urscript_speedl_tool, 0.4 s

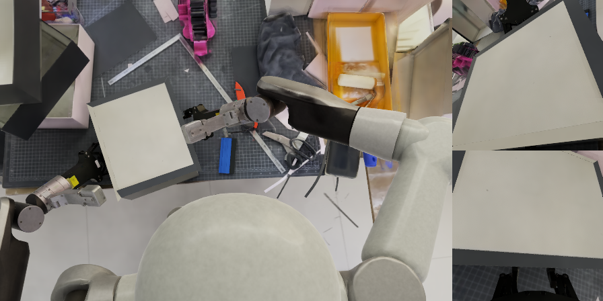R -99 994 249, -75 66 -2, -32 -35 88, 41. L -314 1011 174, 52 58 63, 29 57 -77, 0. Camera 1062, 0 98 18, 100 0 0

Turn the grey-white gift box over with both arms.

speedl(in_tool([0.031, -0.005, 0.013, 0.01, 0.05, -0.03]), a=5) # right
rq_move(109) # right
speedl(in_tool([0.028, -0.002, 0.012, -0.01, 0.03, 0.02]), a=5) # left
rq_move(255) # left
